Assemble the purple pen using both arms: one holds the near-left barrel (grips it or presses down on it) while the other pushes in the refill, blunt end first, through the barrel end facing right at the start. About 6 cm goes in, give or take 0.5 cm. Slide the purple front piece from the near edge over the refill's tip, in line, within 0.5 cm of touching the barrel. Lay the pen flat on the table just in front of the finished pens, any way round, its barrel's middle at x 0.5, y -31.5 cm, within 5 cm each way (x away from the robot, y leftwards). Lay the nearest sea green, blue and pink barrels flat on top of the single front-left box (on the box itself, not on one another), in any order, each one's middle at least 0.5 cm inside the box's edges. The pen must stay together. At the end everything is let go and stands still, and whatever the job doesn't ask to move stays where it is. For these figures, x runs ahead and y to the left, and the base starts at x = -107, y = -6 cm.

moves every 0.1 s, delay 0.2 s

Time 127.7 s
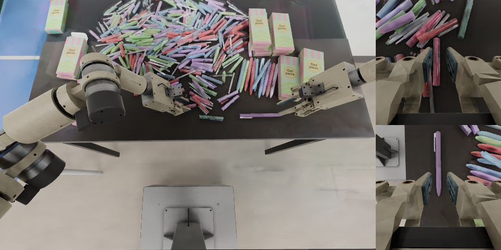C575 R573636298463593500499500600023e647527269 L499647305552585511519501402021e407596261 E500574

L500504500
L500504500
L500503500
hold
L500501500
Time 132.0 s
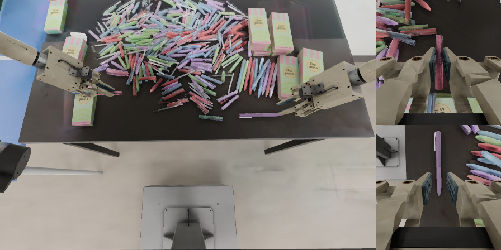C575 R573636298463593500499500600023e647527269 L429639312551586500503499400010e377599258 E500574

L465498491501503498491e485503491
L480499495e491501495
L494499498e497501498
L499500500
hold
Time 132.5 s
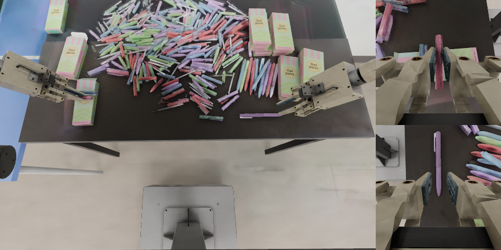C575 R573636298463593500499500600023e647527269 L412638308553585499498500400010e369601254 E500574

hold
hold
L500505500
L500510500
L500510499
L500507499
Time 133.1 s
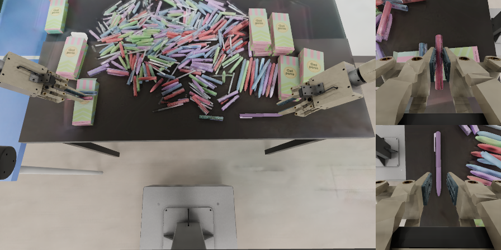C575 R573636298463593500499500600023e647527269 L412639309553585499498500400010e369601253 E500574

L500507500
L501506500
L501505500
L500503500
L500502500
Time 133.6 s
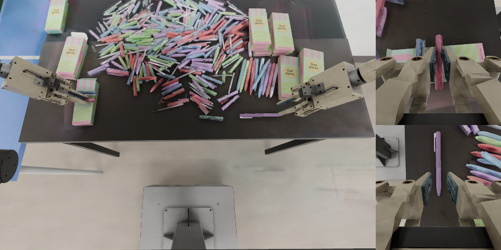C575 R573636298463593500499500600023e647527269 L412643309553585499498500400010e370603252 E500574

L500501500501501500514
L500500499501501500512
L500500500500500500509
hold
hold
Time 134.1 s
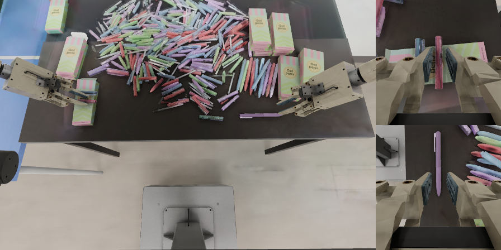C575 R573636298463593500499500600023e647527269 L412644308553585499497500400021e370603252 E500574

hold
L500494500
L500488500
L500493500
L500492500
L500488500
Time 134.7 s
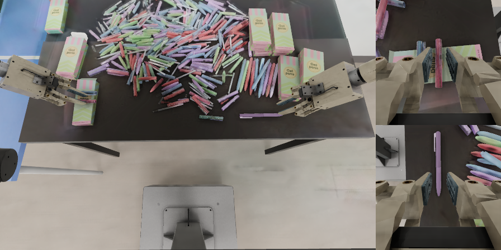C575 R573636298463593500499500600023e647527269 L413641308553585499497500400021e369602253 E500574

L500486501
L500492501
L499498500
hold
hold
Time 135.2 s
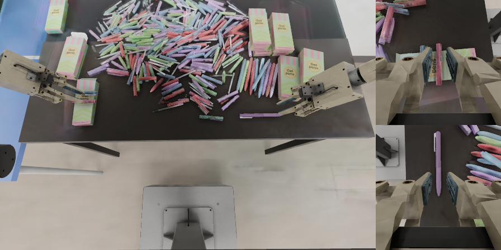C575 R573636298463593500499500600023e647527269 L412637308553585499497500400021e370600254 E500574

hold
L508501502e504499502
L530503505499500499500e513499507
L558505507498501499500e525497512
L582506505498502500500e537494517
L599506500498503501500e546492517
L609506492499503501500e552489516
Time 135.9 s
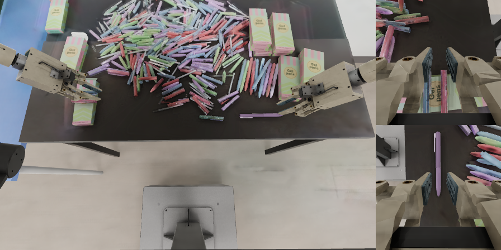C575 R573636298463593500499500600023e647527269 L436638311554584497497498400021e380599258 E500574

L611504483e554488511
L605503475501503500500e554486507
L592502471501503500500e549486503
L575500471502502500500e542487500
L557499475e532490498
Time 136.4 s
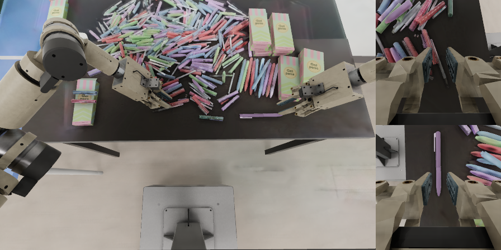C575 R573636298463593500499500600023e647527269 L493641302553584494493498400021e405593264 E500574

L533500484e520493498
L510500495e506498499
hold
hold
hold
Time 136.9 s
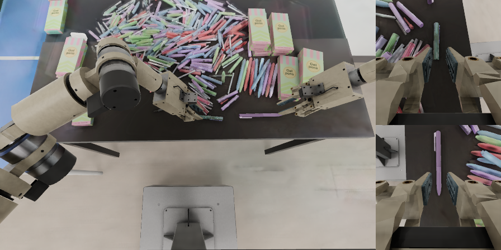C575 R573636298463593500499500600023e647527269 L509641296553585495492499400021e417589264 E500574

hold
L506502500
L512504500
L513504499
L511504499
L511505500e505491503
L512505500e505490503
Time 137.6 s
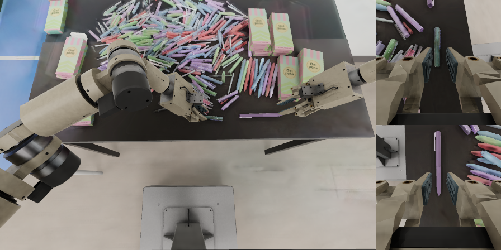C575 R573636298463593500499500600023e647527269 L514642296553585495492499400021e421588263 E500574

L511506501
L511507499
L509508499
L505508500
L501508500e496497503
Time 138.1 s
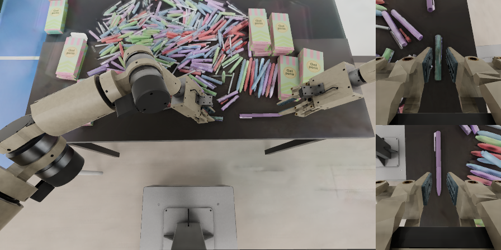C575 R573636298463593500499500600023e647527269 L520646296553585495492500400021e425585263 E500574

L500506499e494496505
L498505501
L500503500
L500503500
L500502500501500500479
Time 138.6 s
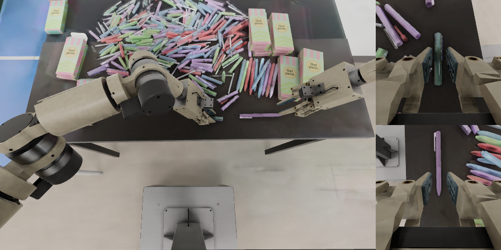C575 R573636298463593500499500600023e647527269 L520649296553585495492499400021e426584263 E500574

L500500500501500500479e497497503
L500500500500500500489e498496503
L499500501500500500491
L500500500500500500491
L500500500500500500491
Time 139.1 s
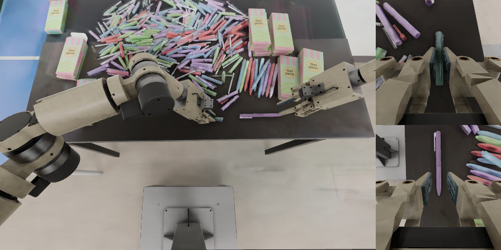C575 R573636298463593500499500600023e647527269 L520650296553585496492500400010e425583264 E500574

L500496500
L500492500
L500488500
L500486500
L500486500
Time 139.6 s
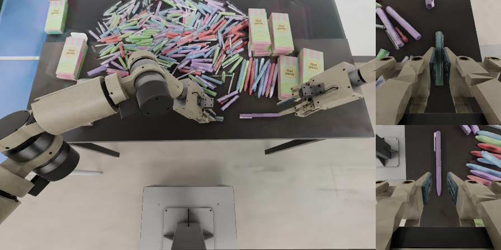C575 R573636298463593500499500600023e647527269 L520647295553585496492500400010e424582265 E500574

L500486501e496486509
L500486501e495484509
L499487502
L500490500
L500496500
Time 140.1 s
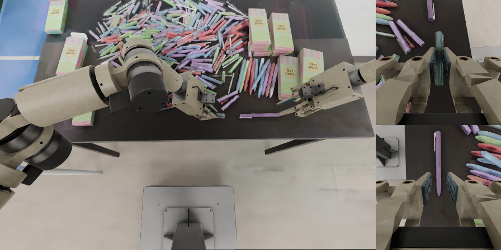C575 R573636298463593500499500600023e647527269 L520639296553585496492500400010e423577268 E500574

hold
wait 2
L495500501e496502501
L479501504497500499491e483508503
L459501508494501498491e468516504
L441500512494501498491e455522502
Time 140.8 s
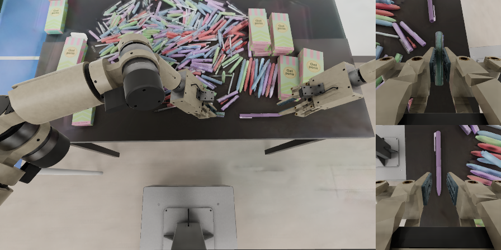C575 R573636298463593500499500600023e647527269 L516638296554584494491498400010e417579268 E500574

L424500515495500497491e443527498
L407501516497499496491e433530490
L392501516499498497491e428530481
L386501511501497498491e431525473
L384501504504496500491e434521467
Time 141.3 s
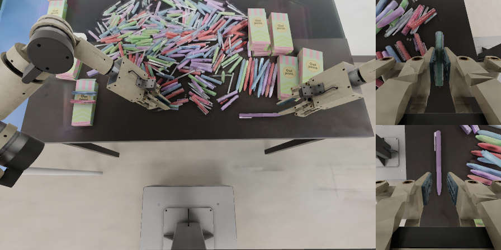C573 R572633305463593500500500600023e645524274 L475635310557581487489492401010e390587274 E500574

L387501497505496503491e441515464
L401499492505496504491e453509467
L425498491504497504491e465505473
L458499493502498503491e481501485
L486500497e493500494
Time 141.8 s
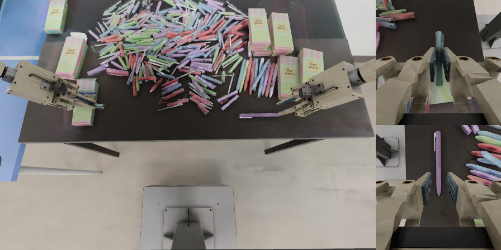C575 R573636298463593500499500600023e647527269 L415638301554584498497500400010e361599249 E500574

L498500500
hold
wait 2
L501506500
L501512500
L500508500
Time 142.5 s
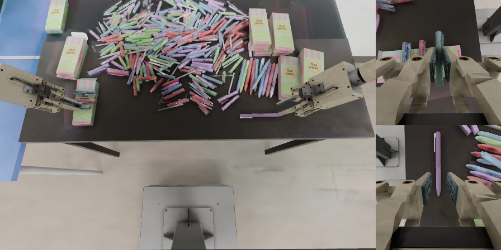C575 R573636298463593500499500600023e647527269 L411639300553585499497500400010e357600246 E500574

L500505500
L501506500
L501506500
L500505500
L500503500
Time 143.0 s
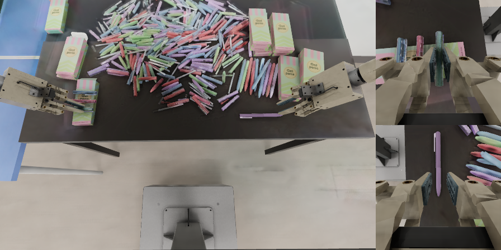C575 R573636298463593500499500600023e647527269 L411643300553585499497500400010e358601244 E500574

L500502500
L501501500500500500514
L501500500500500500512
L500500500500500500509
hold
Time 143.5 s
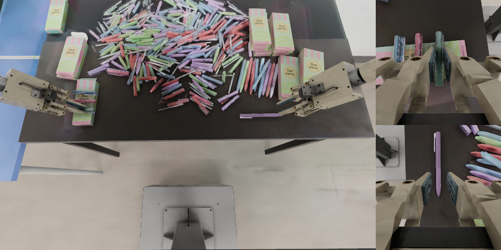C575 R573636298463593500499500600023e647527269 L411644300553585499497500400020e358602244 E500574

hold
hold
L501494500
L501488500
L500492501
L495494501
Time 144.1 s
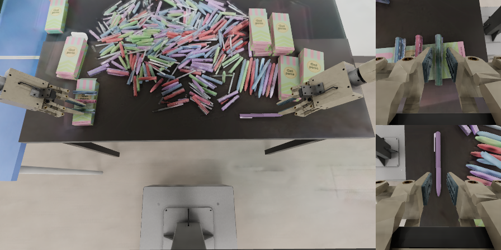C575 R573636298463593500499500600023e647527269 L412642300553585499497500400021e357601244 E500574

L491491501
L490490501
L490490501
L490491501
L491491501
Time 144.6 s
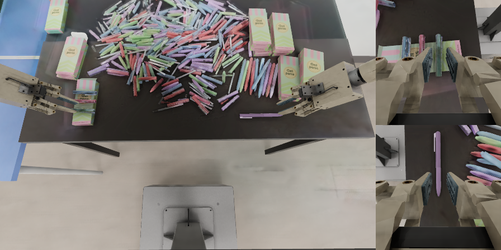C575 R573636298463593500499500600023e647527269 L407637300553585499497500400021e355599246 E500574

L491490501
L491491501
L495496501
hold
hold
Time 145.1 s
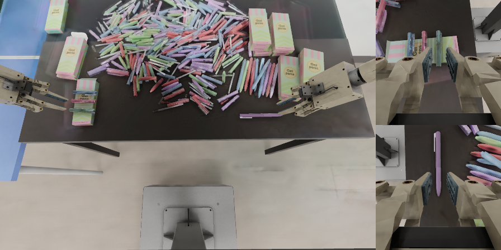C575 R573636298463593500499500600023e647527269 L403633300553585499498500400021e353596246 E500574

hold
hold
hold
hold
hold
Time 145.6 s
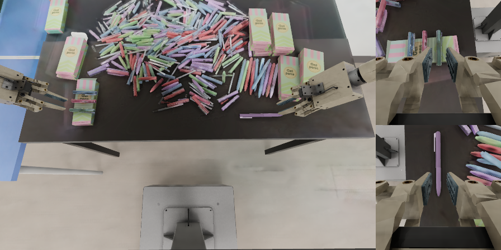C575 R573636298463593500499500600023e647527269 L403633300553585499497500400021e353596246 E500574

hold
hold
hold
hold
hold
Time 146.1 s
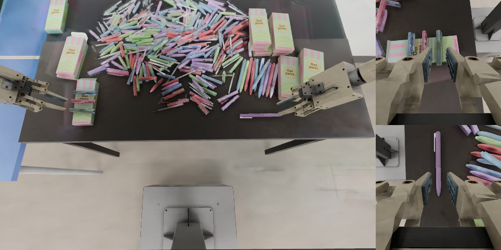C575 R573636298463593500499500600023e647527269 L403633300553585499497500400021e353596246 E500574

hold
hold
hold
hold
hold
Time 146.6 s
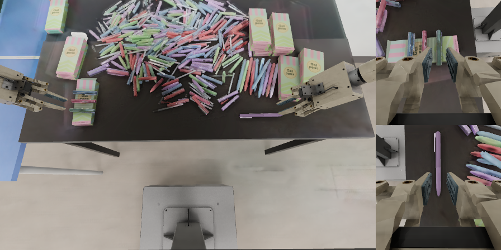C575 R573636298463593500499500600023e647527269 L403633300553585499497500400021e353596246 E500574

done
